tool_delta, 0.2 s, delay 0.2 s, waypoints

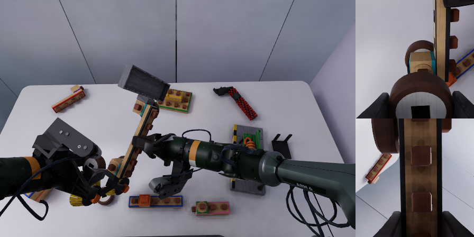R -86 482 252, -89 28 35, -42 -81 -42, 31. L -186 461 180, 38 83 41, 81 -9 -58, 51. Camera 704, 0 83 55, 100 0 0

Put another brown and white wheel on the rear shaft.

R500499500500500500469 L504505497498502501458
